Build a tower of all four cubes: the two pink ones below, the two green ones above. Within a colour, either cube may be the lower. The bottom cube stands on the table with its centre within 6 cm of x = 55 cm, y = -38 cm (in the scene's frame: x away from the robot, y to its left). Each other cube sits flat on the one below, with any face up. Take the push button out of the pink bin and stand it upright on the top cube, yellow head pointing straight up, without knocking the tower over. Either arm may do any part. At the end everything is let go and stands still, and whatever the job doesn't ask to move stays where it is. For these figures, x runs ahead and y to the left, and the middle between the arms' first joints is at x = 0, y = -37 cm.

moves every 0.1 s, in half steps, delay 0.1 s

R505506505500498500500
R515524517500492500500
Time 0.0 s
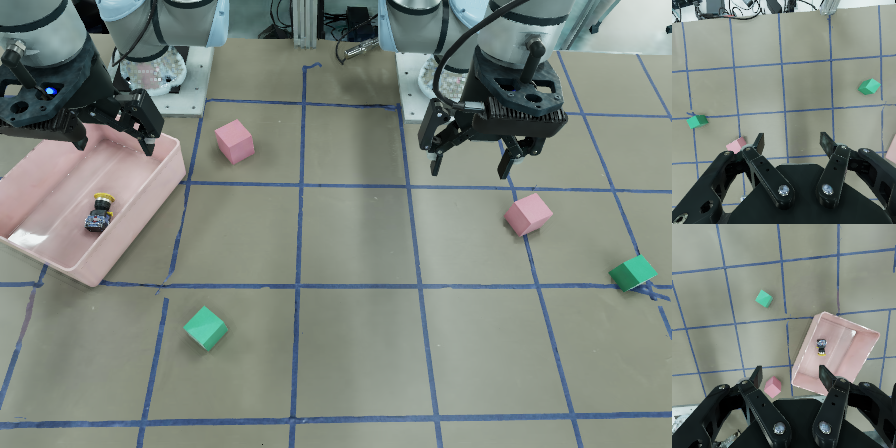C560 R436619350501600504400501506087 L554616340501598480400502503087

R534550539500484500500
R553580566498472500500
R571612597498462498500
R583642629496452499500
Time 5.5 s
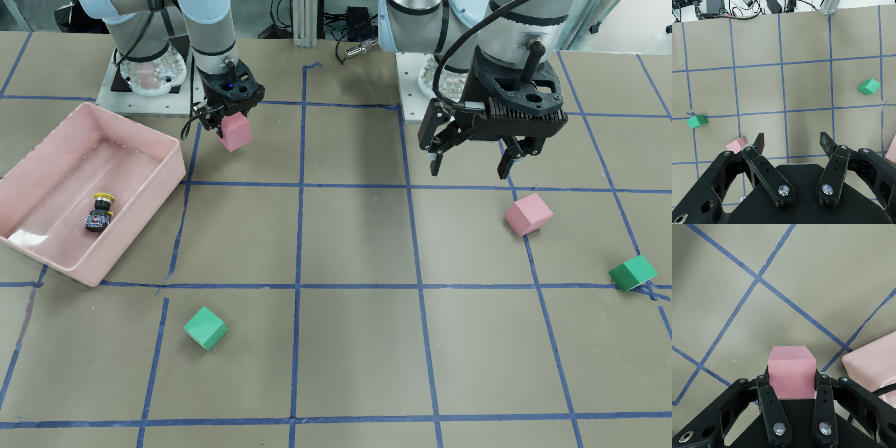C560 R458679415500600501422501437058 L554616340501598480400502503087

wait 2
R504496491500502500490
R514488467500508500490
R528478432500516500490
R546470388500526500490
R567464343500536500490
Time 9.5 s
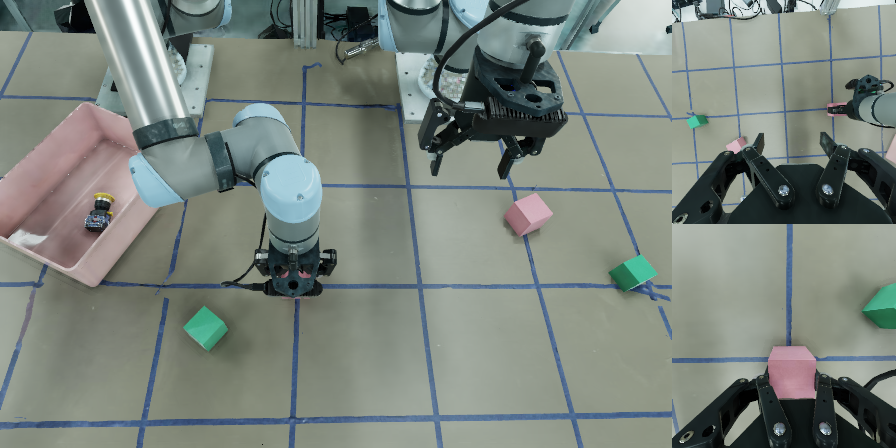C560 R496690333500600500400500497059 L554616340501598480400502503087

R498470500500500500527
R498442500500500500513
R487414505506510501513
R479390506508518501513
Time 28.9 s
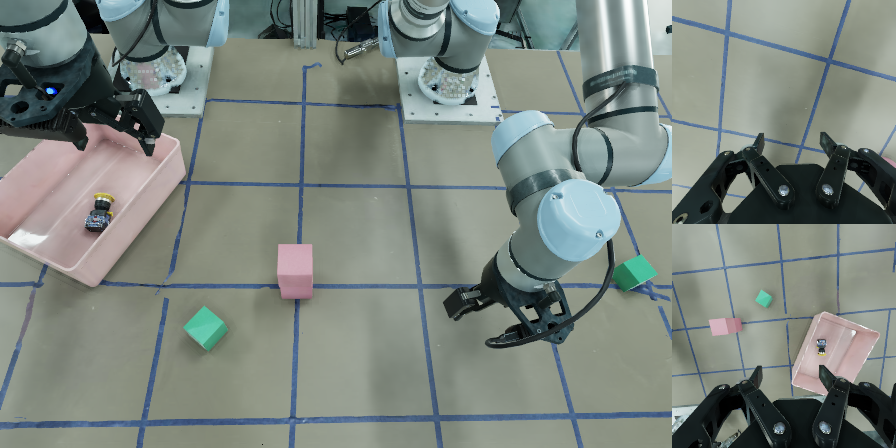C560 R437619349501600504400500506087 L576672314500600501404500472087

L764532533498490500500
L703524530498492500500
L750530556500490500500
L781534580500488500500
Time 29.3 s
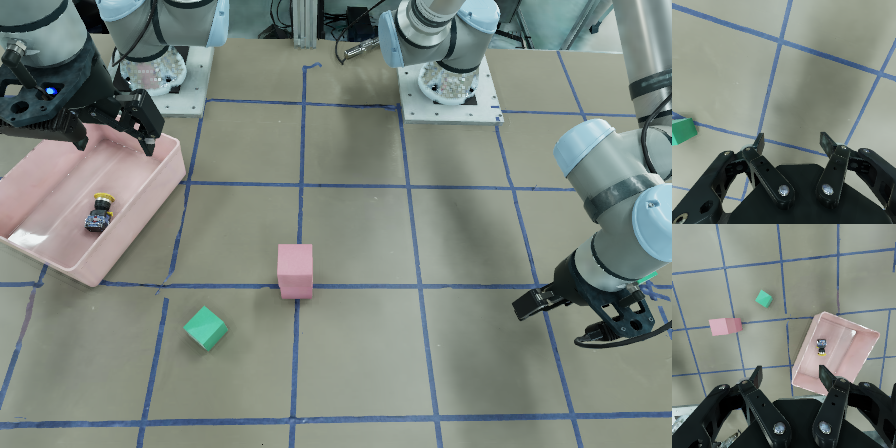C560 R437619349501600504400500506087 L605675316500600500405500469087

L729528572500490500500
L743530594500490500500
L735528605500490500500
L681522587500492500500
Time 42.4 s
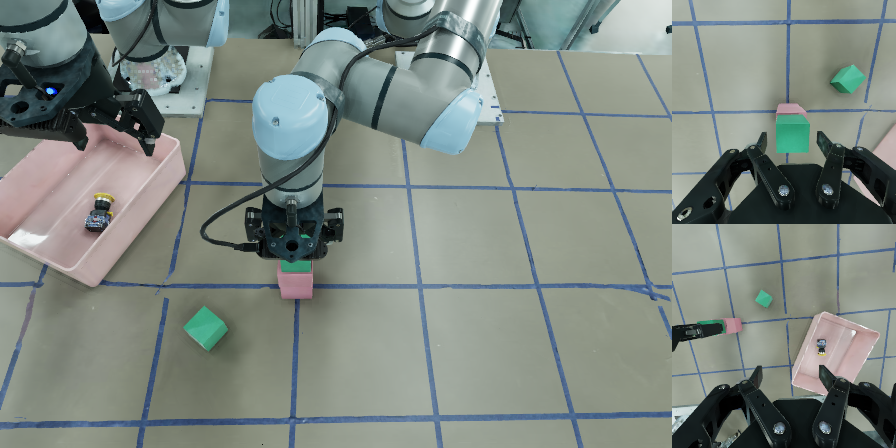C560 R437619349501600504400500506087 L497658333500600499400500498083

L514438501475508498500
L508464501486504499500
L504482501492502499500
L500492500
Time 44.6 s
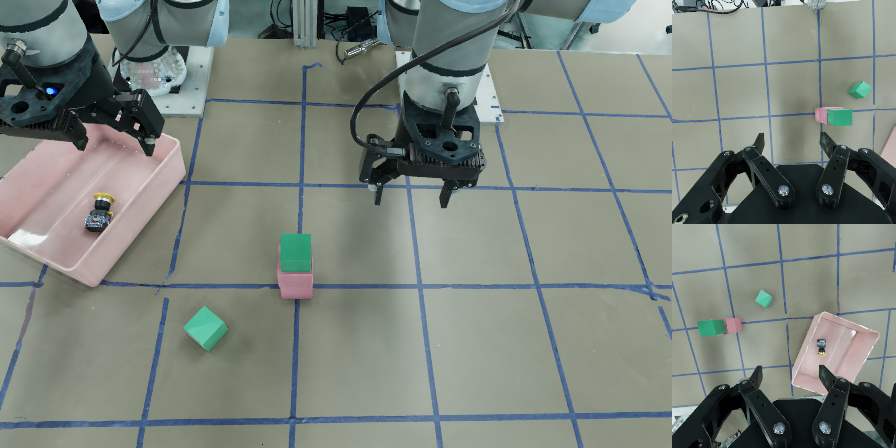C560 R437619349501600504400500506087 L539624335501598482400501502086

L594452534
L550474519
L524488510
L509496504
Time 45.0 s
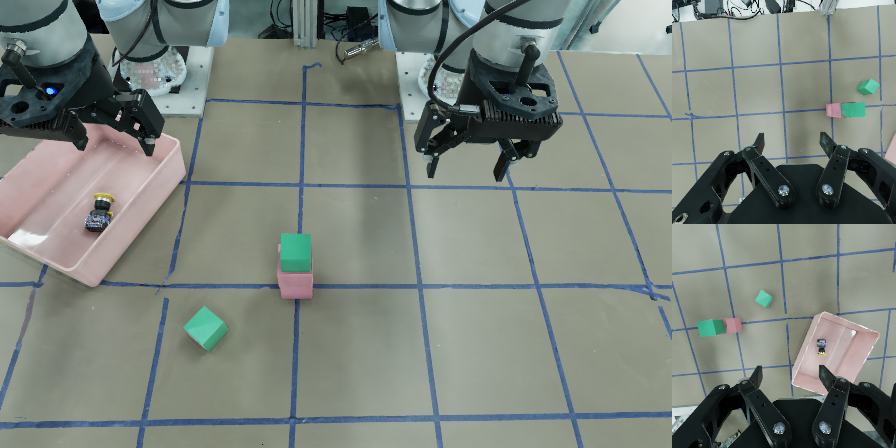C560 R437619349501600504400500506087 L554617340501598480400501503086

hold
L496504499
L493506497
L493504497
L493504497
L495504497
L495504497
L497504496
L497504496
L497504496
L497504496
L497504496
L497504496
L496502499
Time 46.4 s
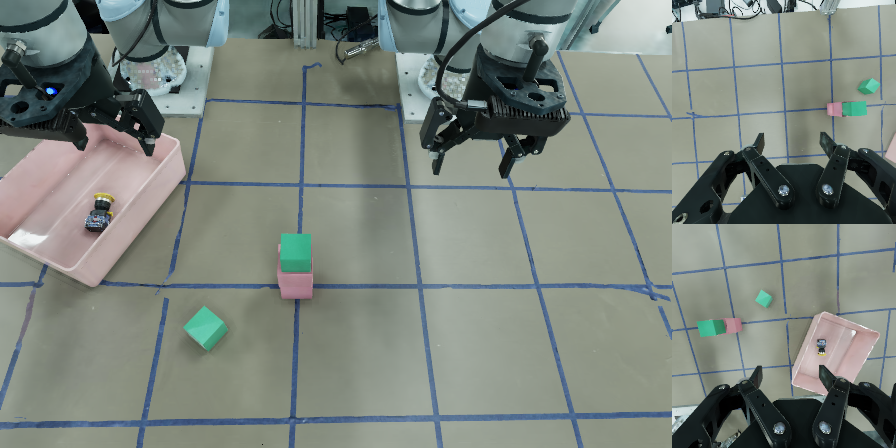C560 R437619349501600504400500506087 L555616341501598480400501503086

hold
hold
hold
hold
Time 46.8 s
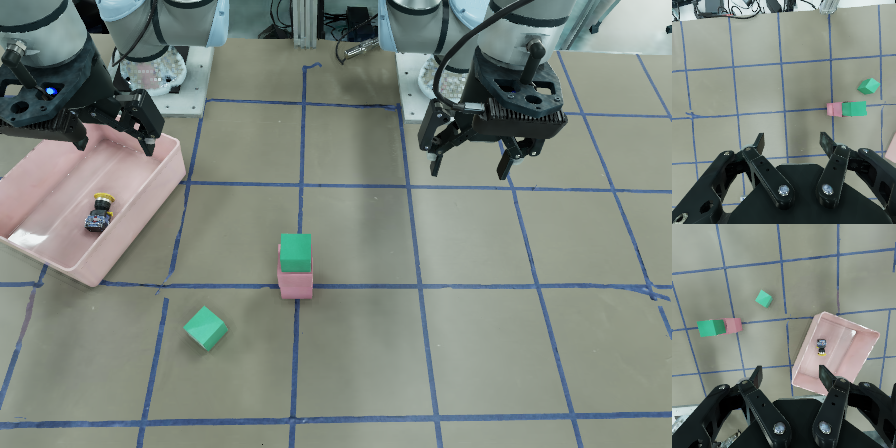C560 R437619349501600504400500506087 L554617340501598480400501503086

hold
R502508491500502500500
R508530468500510500500
R520566431498520500500
R535608394498534500500
R550650363496546503500
R565690344496556503500
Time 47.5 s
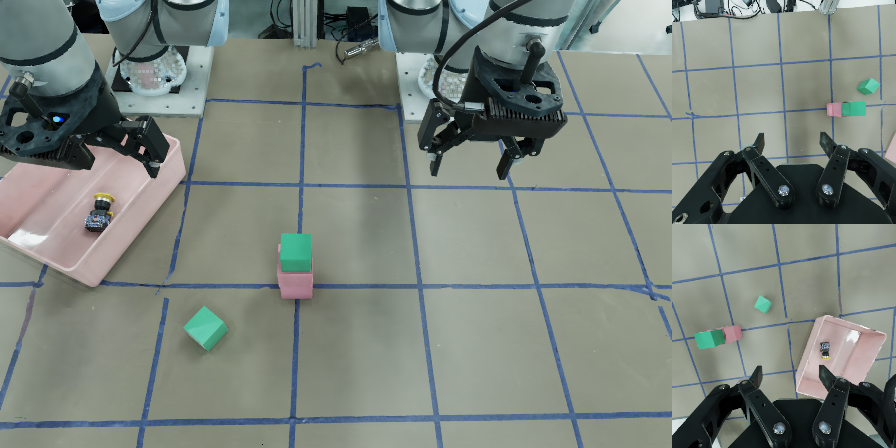C560 R438624345501600504401500511087 L554617340501598480400501503086

R554658374496546503500
R562680375496550503500
R568698382496552501500
R574718385496556501500
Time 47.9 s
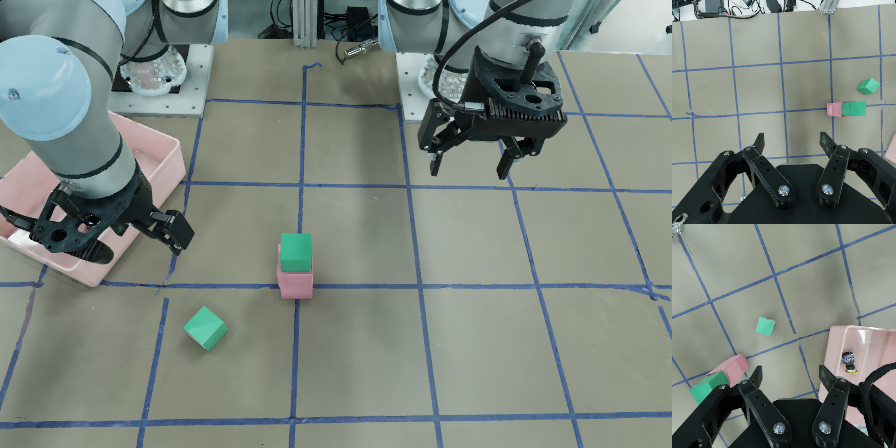C560 R445646326500600502406500534087 L554617340501598480400501503086

R561676413496544501500
R560672426498542500500
R552652442498536500500
R543624456498530500500
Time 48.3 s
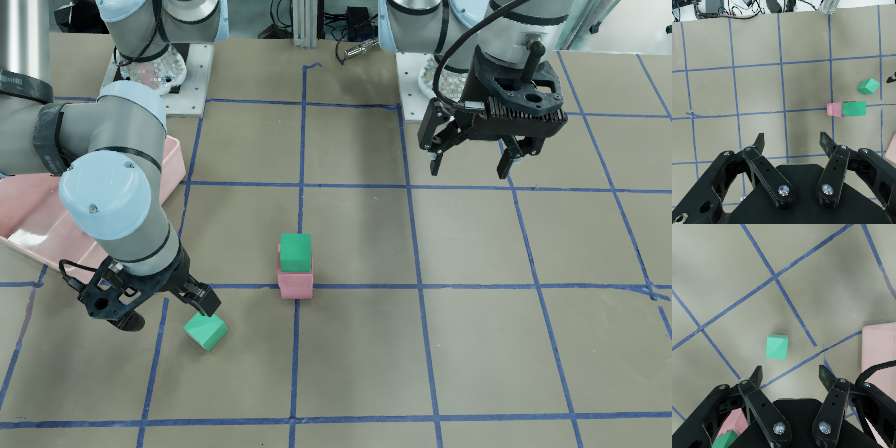C560 R453669314500600501415500552087 L554616341501598480400501503086

R529588470498520500500
R519554482498512500500
R510530490500506500500
R505514495
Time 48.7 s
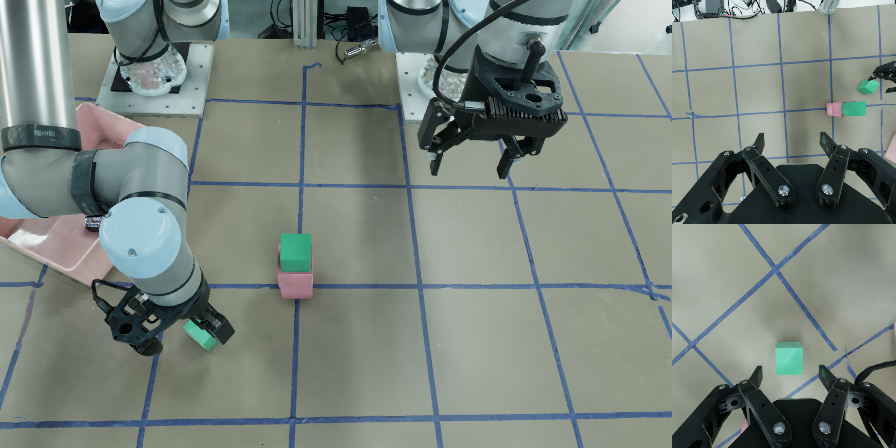C560 R457681310500600500420500560087 L554616341501598480400501503086

R502506498
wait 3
R500514500
R498526498
R496536499
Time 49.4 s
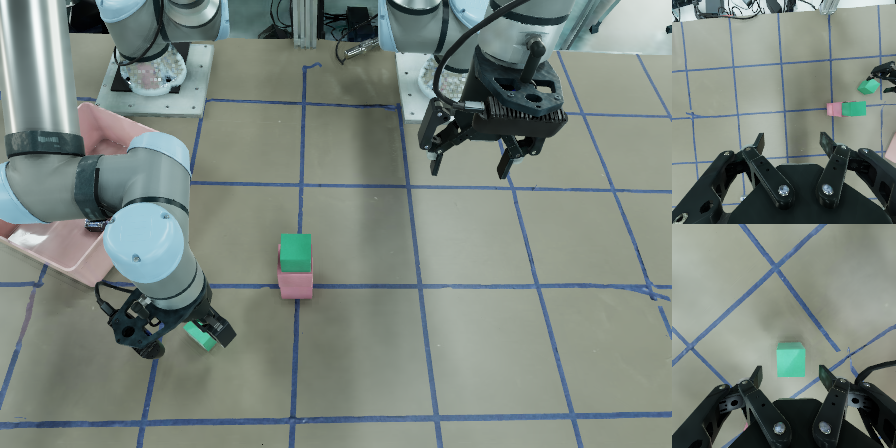C560 R458683310500600500421500561087 L554616341501598480400501503086

R496544499
R494548499
R494544499
R496538499
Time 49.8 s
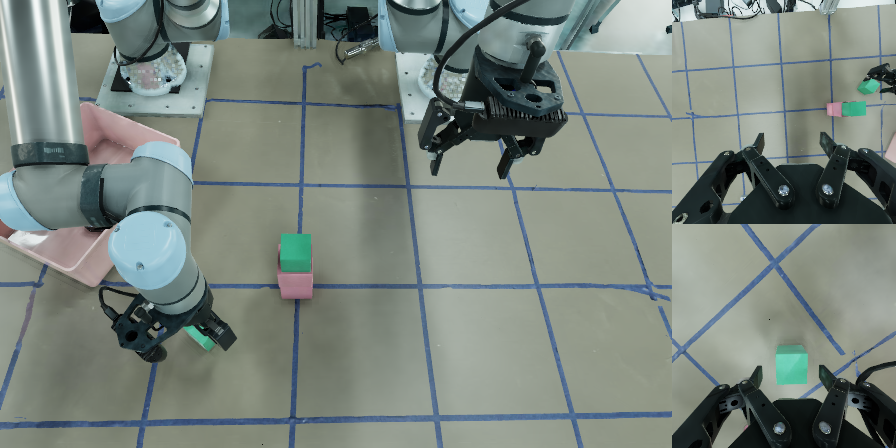C560 R457687309500600500421500561087 L554616341501598480400501503086

R496534499
R498524500500500500460
R498516500500500500460
R500510500500500500460
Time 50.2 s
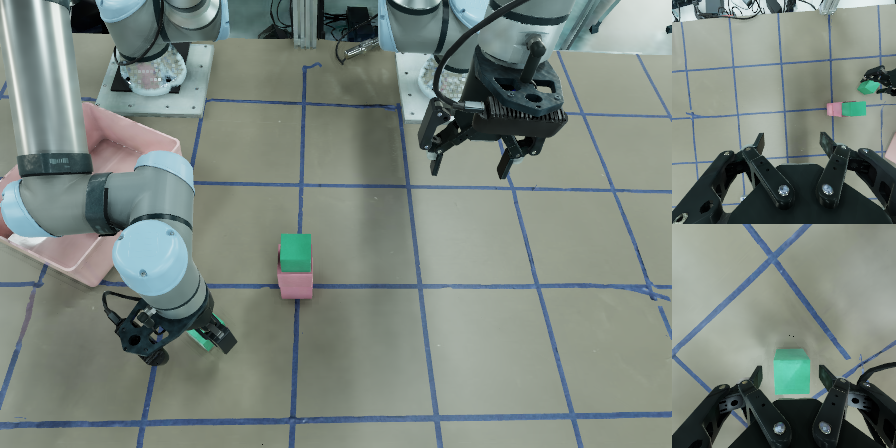C560 R457691309500600500421500561087 L554616341501598480400501503086

R500506500
R500504500500500500460
R500502500500500500460
R500502500500498500460
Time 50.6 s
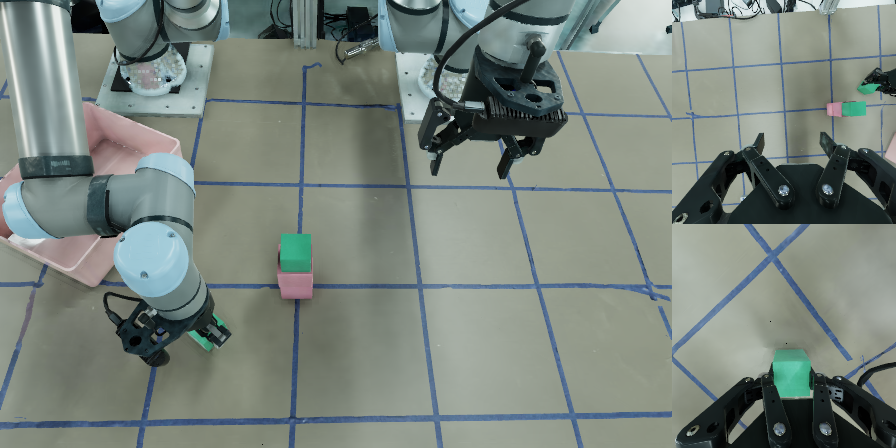C560 R457692309500600500421500561047 L554616341501598480400501503086

R500500500500498500460
R500500500500500500460
hold
hold
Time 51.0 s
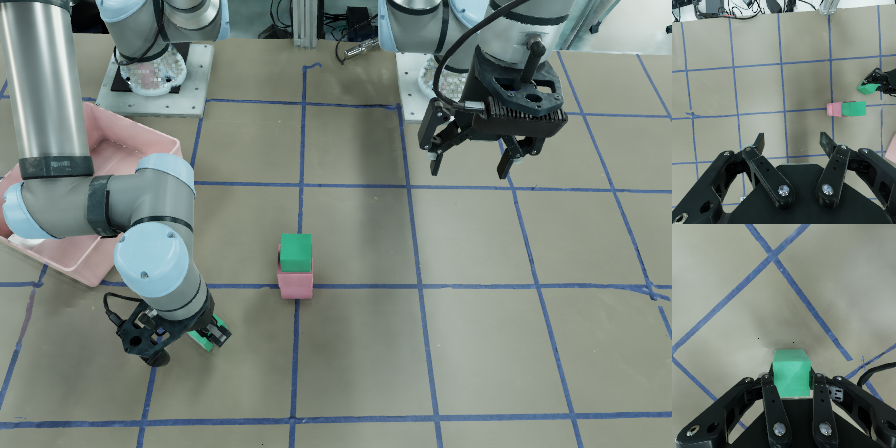C560 R457692309500600500421500561047 L554616341501598480400501503086

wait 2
R500454502
R500408502
R509364506498482500490
R518330511498466500490
R528316517498450500490
R523354514498456500490
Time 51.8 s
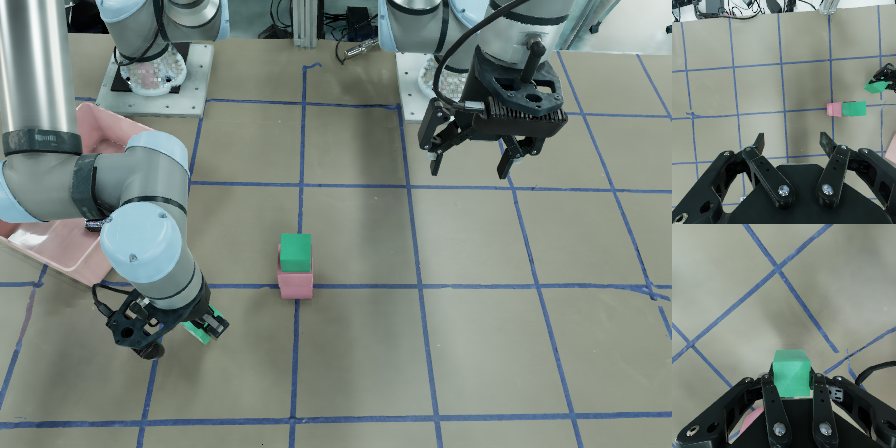C560 R458679310500600500418500557047 L554616341501598480400501503086

R528352517498452500490
R530348519500448500490
R532332521500442500490
R535318522500436500490
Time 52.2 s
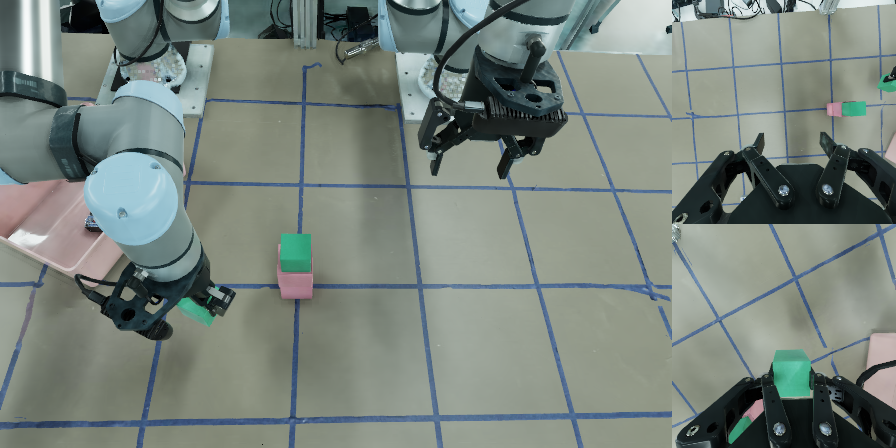C560 R461661312500600500408500539047 L554616341501598480400501503086

R528356517500450500490
R528352519498448500490
R521394514498462500490
R514424512498474500490
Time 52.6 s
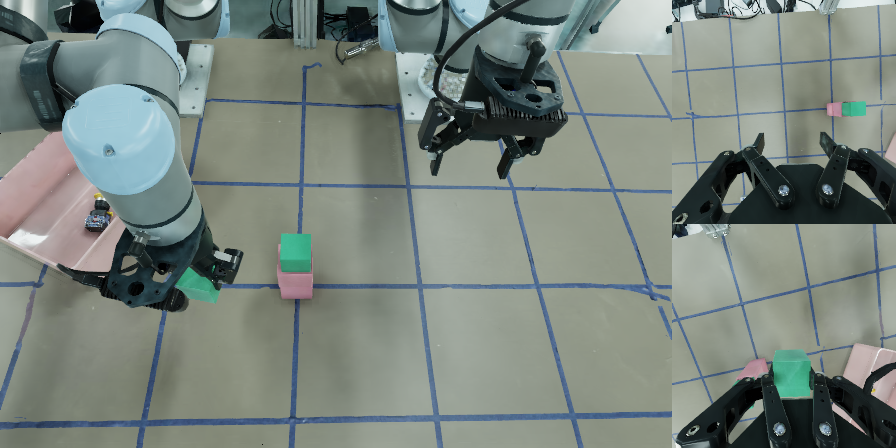C560 R465642314500600501401500517047 L554616341501598480400501503086

R509454506500484500490
R505474503500492500490
R502486502
R500490502
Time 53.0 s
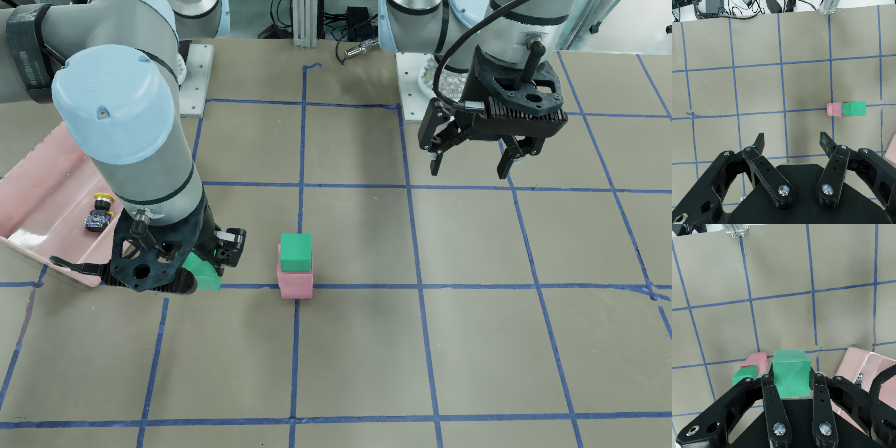C560 R466636315500600501400500508047 L554616341501598480400501503086

R500494502
R500494500
R500494500
R500494500
R500496500
R500496500
R500496500
R500496500
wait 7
R540514519500496500490
R626542566500488500490
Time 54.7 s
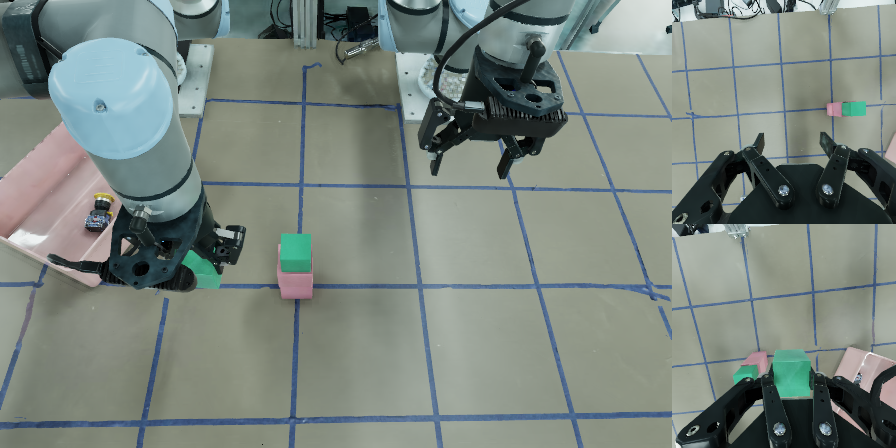C560 R466635315500600500400500507047 L554616341501598480400501503086

R705572621500480500490
R685566612500482500490
R676566616500484500490
R617546582500490500490
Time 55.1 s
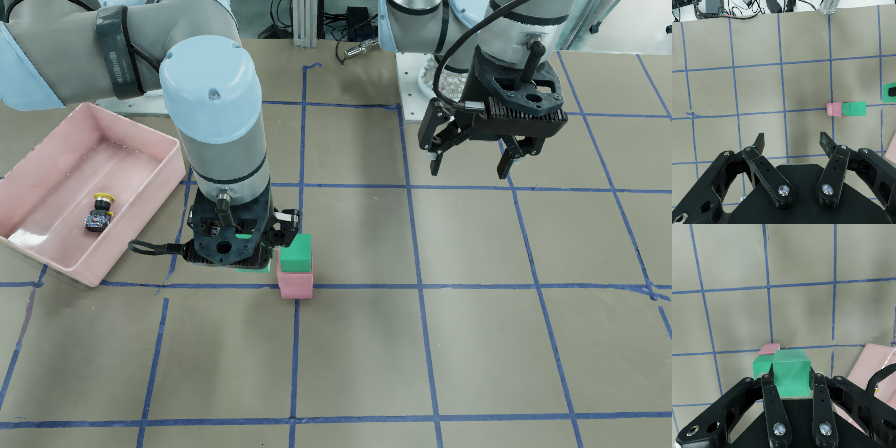C560 R484640325500600500400500501047 L554616341501598480400501503086

R573530556500494500490
R538518532
R519510517
R508506509
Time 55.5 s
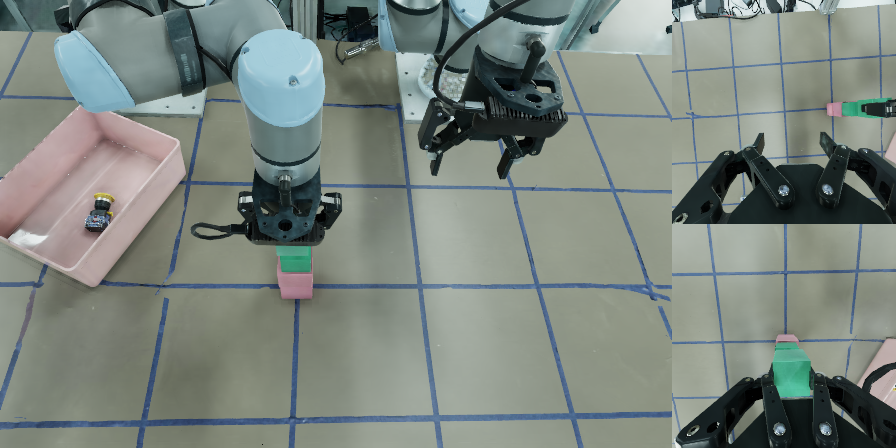C560 R495645333500600500400500498047 L554616341501598480400501503086

R503504506
R501504504
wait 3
R500514498
R500524498
R499528496
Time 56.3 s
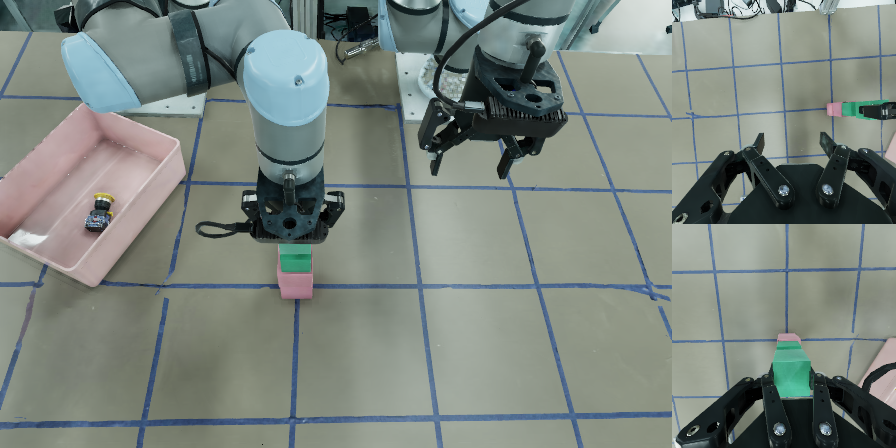C560 R496645334500600500400500498047 L554616341501598480400501503086

R497530496
R498528498
R498522498
R498516498
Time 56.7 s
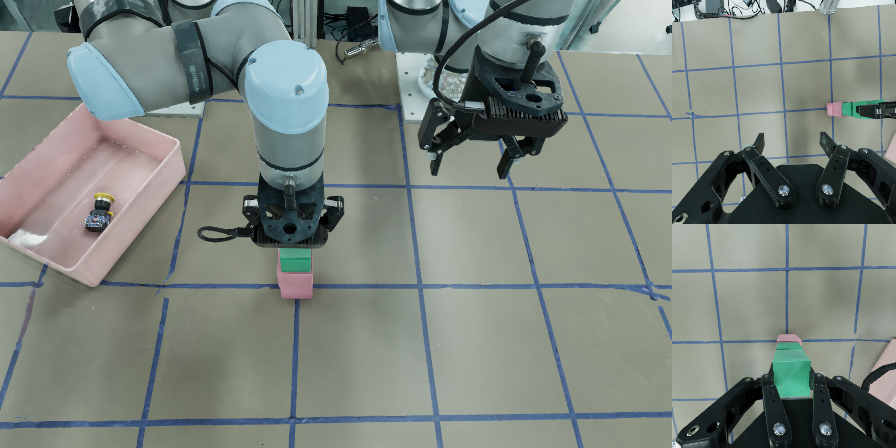C560 R496648333500600500400500498047 L554616341501598480400501503086

R500510498500500500517
R500506498500500500517
R500504498500500500517
R500502498502500500517
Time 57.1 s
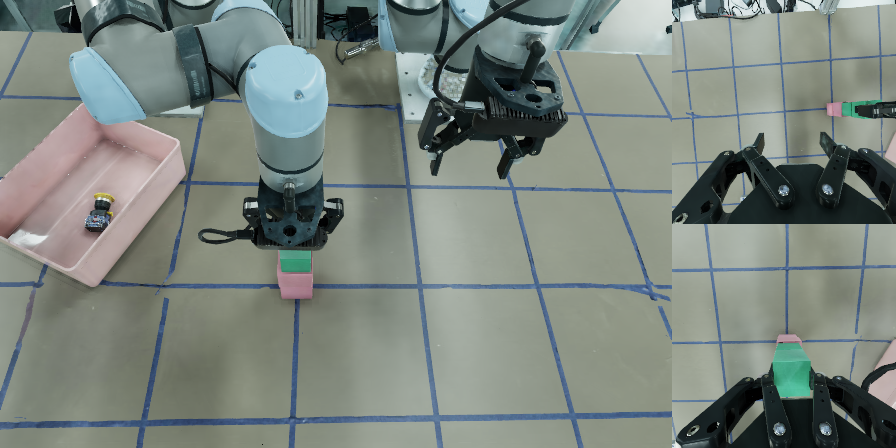C560 R496649333501600500400501498049 L554616341501598480400501503086

R498456498502500500515
R498412498
R489368504500502500500
R479336508500506500500
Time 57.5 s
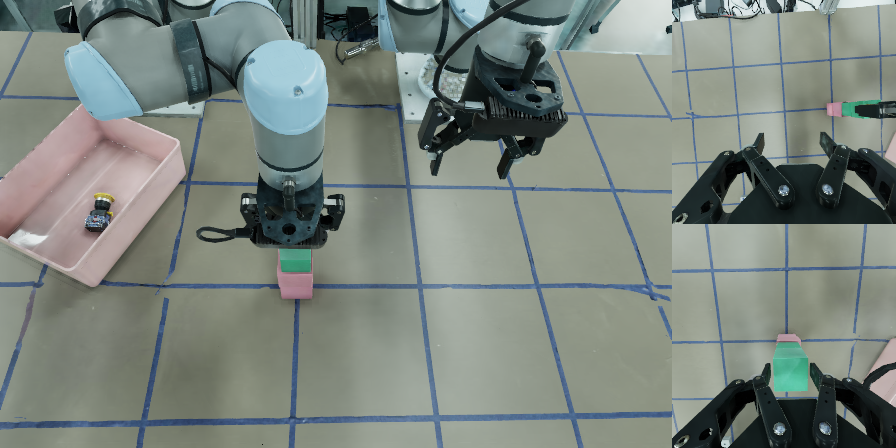C560 R496646333500600500400500498064 L554616341501598480400501503086

R470320512500506500500
R474358511
R470354512
R477396510
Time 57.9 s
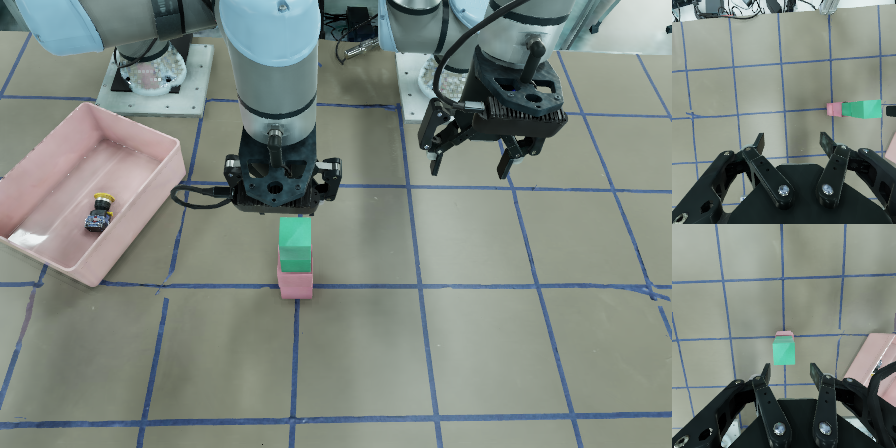C560 R493627334500600500400500500065 L554616341501598480400501503086

R483426507
R491456504
R494476503
R498488500
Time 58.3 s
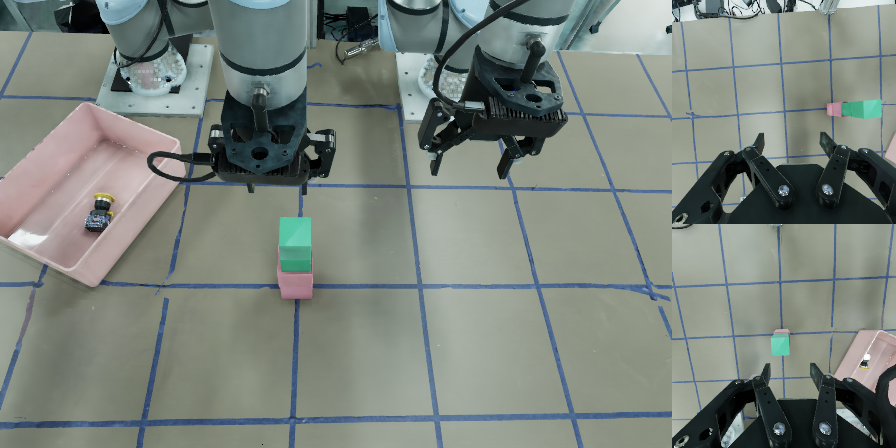C560 R491617335500600500400500500065 L554616341501598480400501503086

R498494500
R498496500
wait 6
R493502497
R468514492
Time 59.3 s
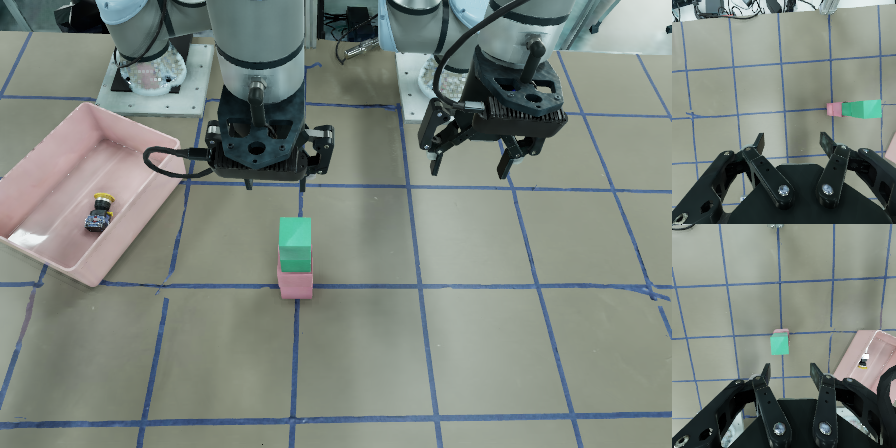C560 R491616335500600500400500500065 L554616341501598480400501503086

R430530484
R384550479
R336572479
R294592487
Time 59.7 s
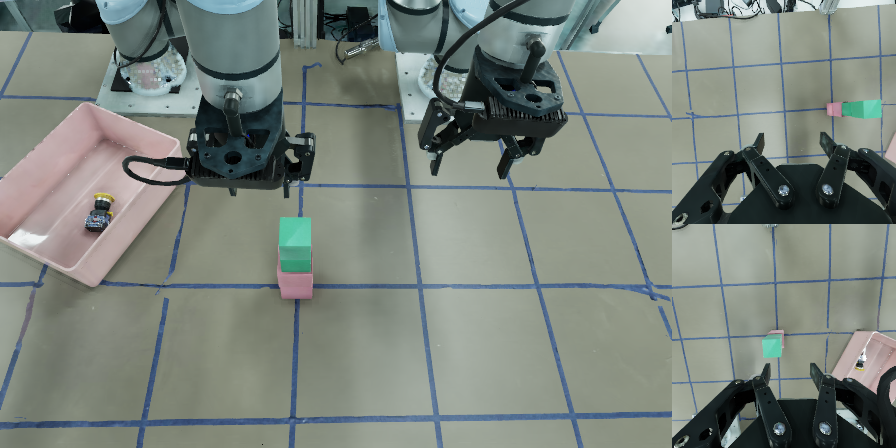C560 R483619334500600500400500500065 L554616341501598480400501503086

R258612502
R306590509
R292602528
R282614550
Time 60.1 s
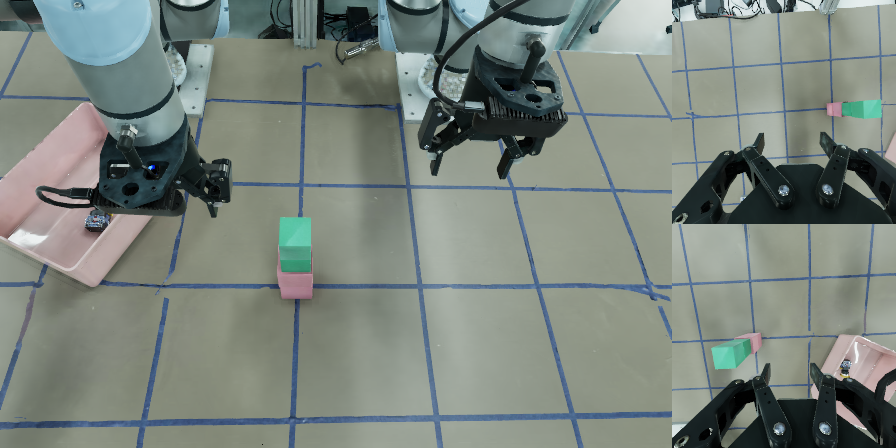C560 R458630333501600500400501500065 L554616341501598480400501503086

R326592546
R309608568
R305618591
R296632617
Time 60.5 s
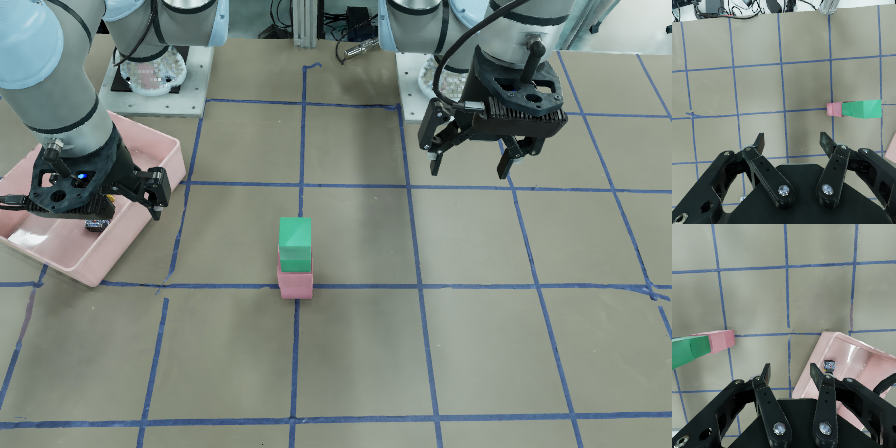C560 R434642338501600500400501500065 L554616341501598480400501503086

R342606600
R352608615
R368608622
R378608630
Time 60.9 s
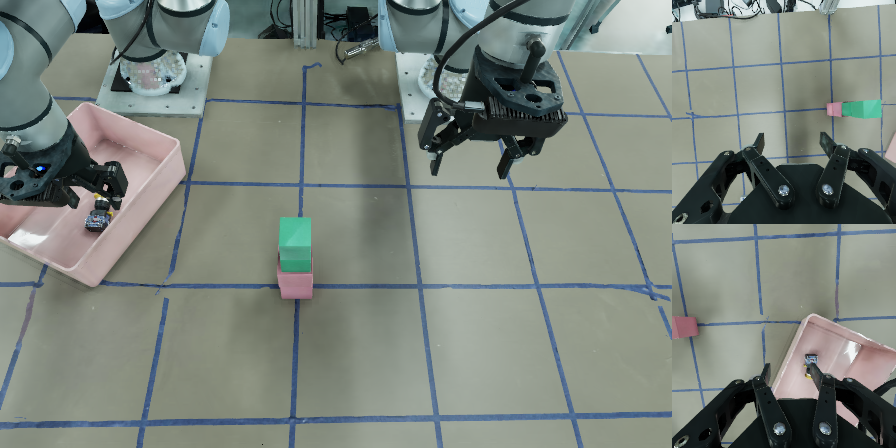C560 R415654349501600500400501500065 L554616341501598480400501503086

R394604629
R417590615
R443568590
R464544559
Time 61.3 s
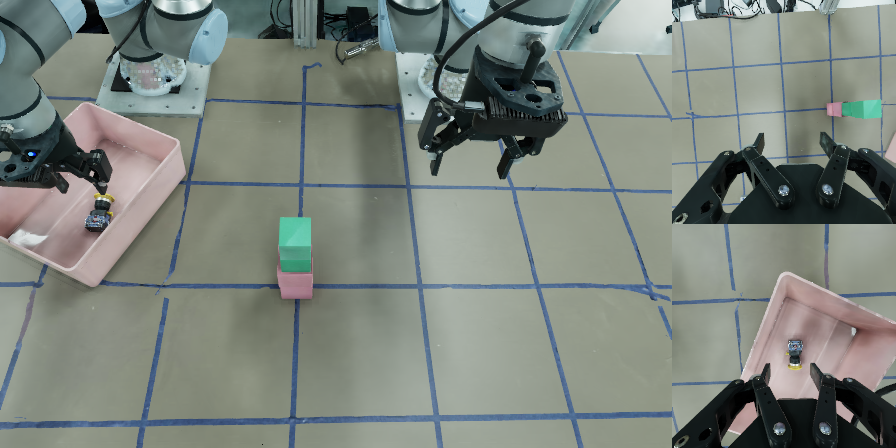C560 R399668366501600500400501500065 L554616341501598480400501503086

R480526534
R491514518
R496506509
R499504504
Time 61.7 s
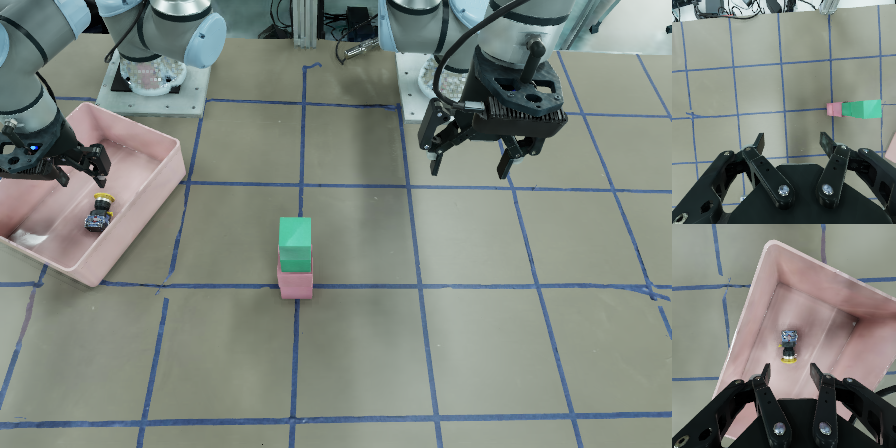C560 R396672371501600500400501500065 L554616341501598480400501503086

hold
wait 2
R500514500500500500493
R500524500500500500493
R500536500500500500493
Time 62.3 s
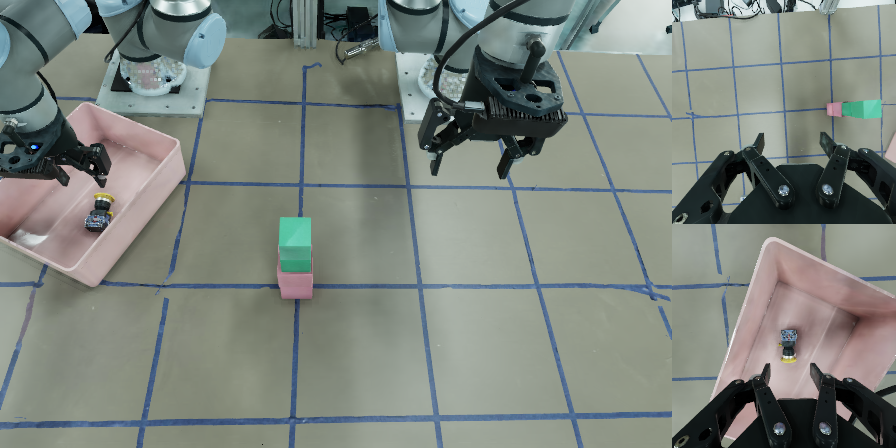C560 R396672372501600500400501500065 L554616341501598480400501503086

R500544500
R500548500
R500550500
R500544500
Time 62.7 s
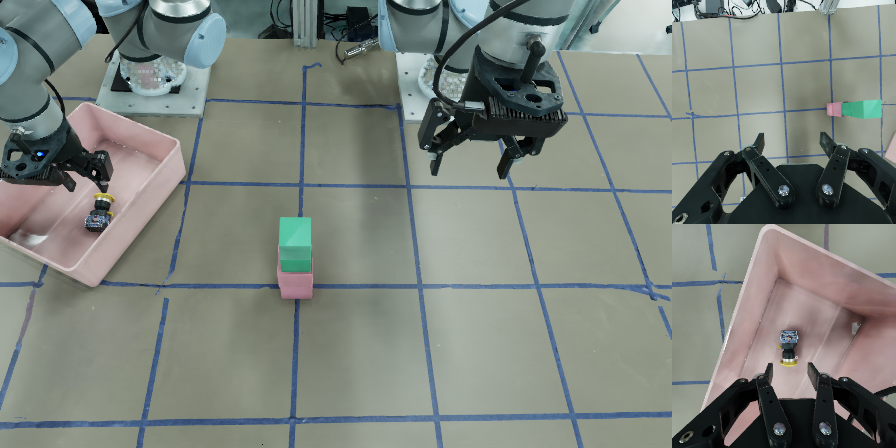C560 R396677372500600500400500500058 L554616341501598480400501503086

R500544500500502500500
R500544500
R500546500
R500548500
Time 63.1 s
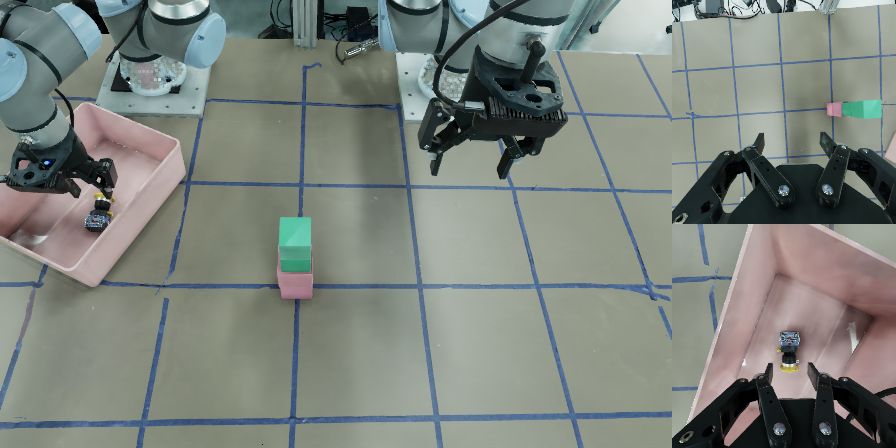C560 R396682372500600500400500501058 L554616341501598480400501503086

R500550500
R500550500
R500544502
R500538502
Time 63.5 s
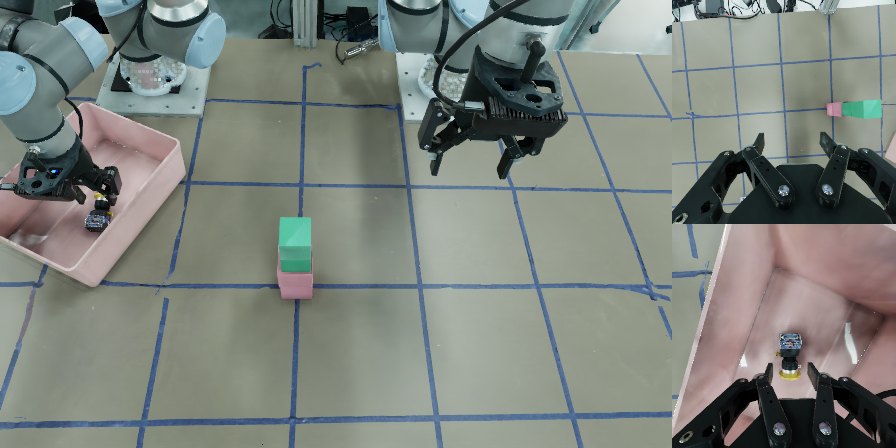C560 R396688372500600500400500501058 L554616341501598480400501503086

R500532502
R500524500500502500460
R500516500500502500460
R500510500500502500460
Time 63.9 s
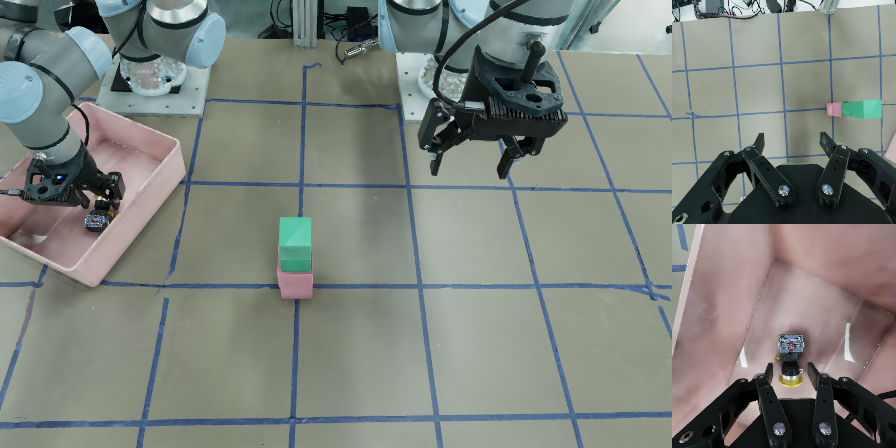C560 R396692372500600500400500501058 L554616341501598480400501503086

R500506500
R500504500500500500460
R500502500500500500471
R501496504502500500471
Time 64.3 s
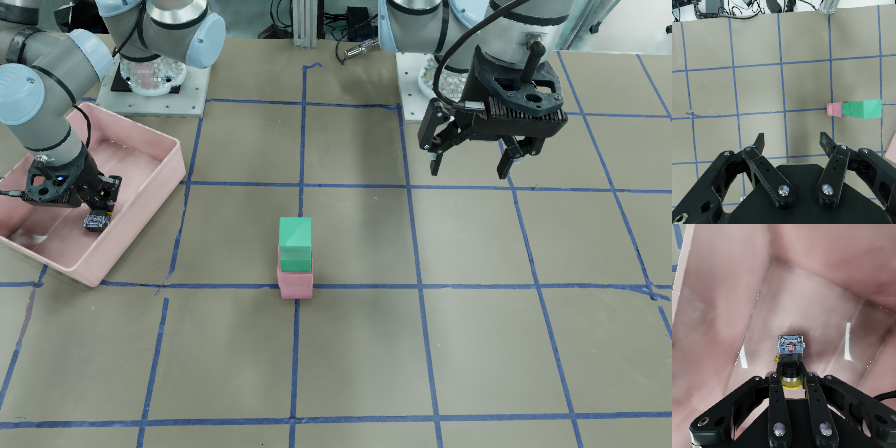C560 R396693372500600499400500502029 L554616341501598480400501503086

R501496504502500500471
R501496504
R501496504
hold
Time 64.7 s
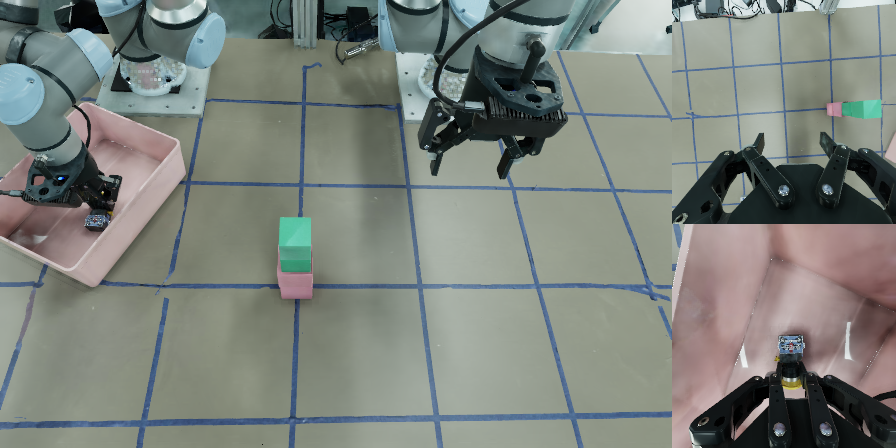C560 R396693372501600500400501502029 L554616341501598480400501503086

hold
R500452498
R500406498
R500364498
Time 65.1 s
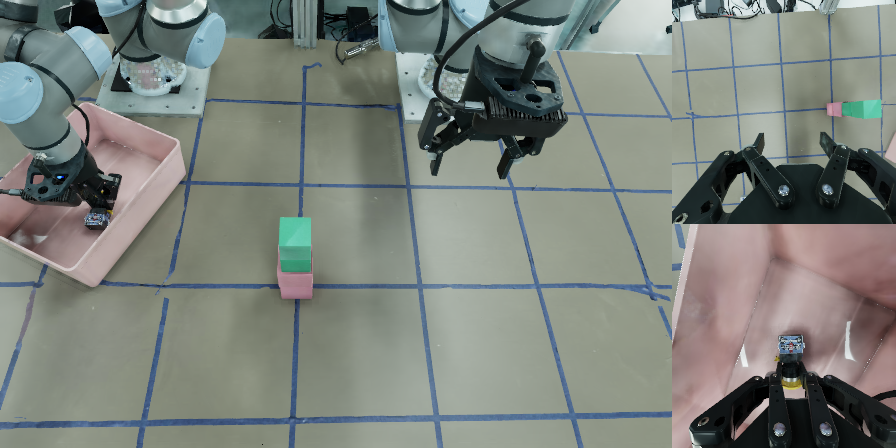C560 R396691372501600501400501502029 L554616341501598480400501503086

R500336498
R500322500
R500316502
R500358502
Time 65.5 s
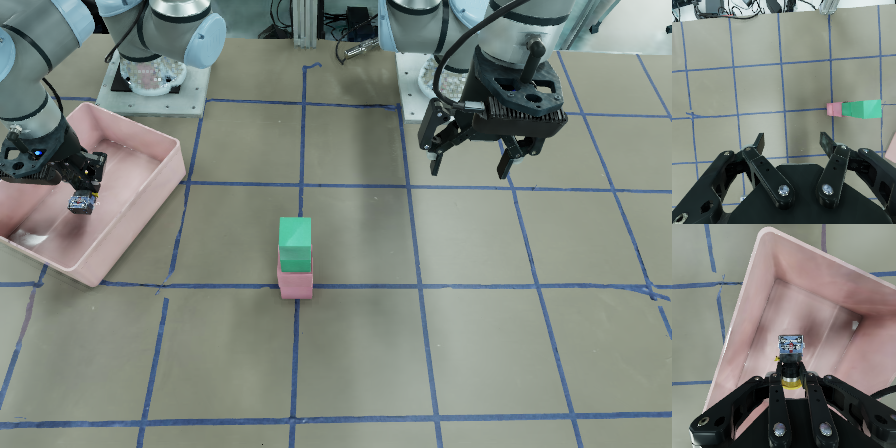C560 R396673372500600500400500502029 L554616341501598480400501503086

R512356500511508494490
R524354496524516485490
R523384494524516485490
R519416494518512489490
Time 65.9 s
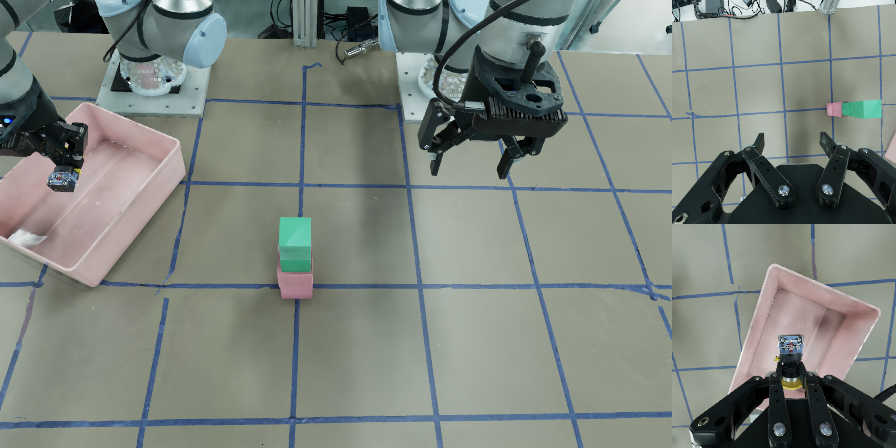C560 R397654372503600504400502505029 L554616341501598480400501503086

R512452498513508492490
R506478499508504497490
R504492499
hold
